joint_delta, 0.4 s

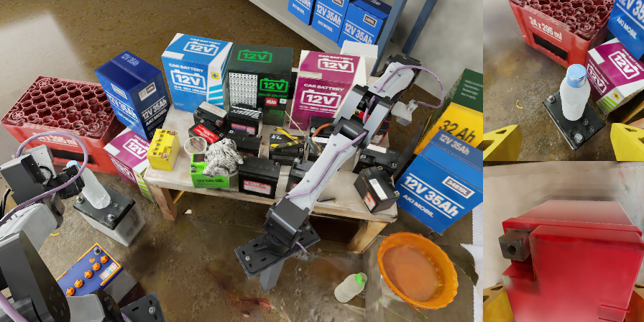R joints -69 158 150 -75 -5 62, 209 -709 78, 12 -7 -99, -76 64 -13, 72. L joints 4 78 35 6 4 3, 376 221 187, 80 -1 -60, -2 -100 0, 64. Camera -204 2 850, 51 -27 -82, -47 -88 0

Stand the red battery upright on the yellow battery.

R482475579436495485460 L500500500500500500501
